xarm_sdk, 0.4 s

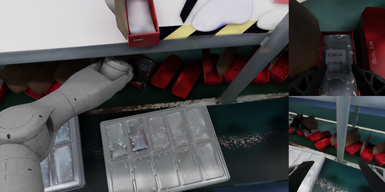R 251 -402 353, 74 33 -59, 38 -92 -3, 82. L 583 7 56, 48 -37 -80, -61 -79 0, 47. Camera 109 30 877, 40 -3 -92, -9 -100 0
right.set_servo_cartesian([251.1, -401.8, 352.9, -176.9, -53.9, 19.9])
right.set_gripper_position(850)
left.set_servo_cartesian([583.3, 6.9, 56.4, -180.0, -37.0, -37.4])
left.set_gripper_position(484)

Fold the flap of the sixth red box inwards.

left.set_servo_cartesian([583.7, 6.4, 58.0, -180.2, -37.0, -37.3])
left.set_gripper_position(490)
